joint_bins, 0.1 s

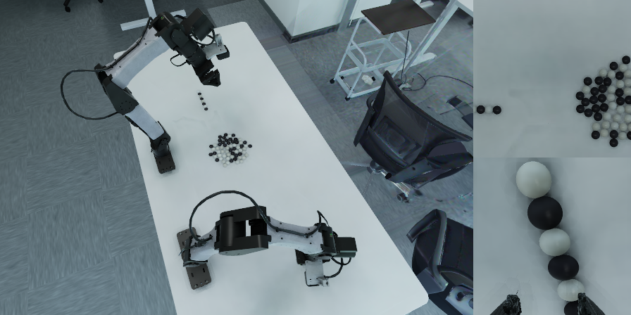R joints -22 118 84 -52 0 85, 366 -375 36, 6 -2 -100, -95 30 -6, 32. L joints 13 77 98 -84 5 12, 274 282 316, 46 2 -89, 1 -100 -2, 94. Camera 88 -423 994, 18 46 -87, 93 -37 0

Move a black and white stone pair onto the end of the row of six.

128 128 128 128 128 128 84 128 128 128 128 128 128 255
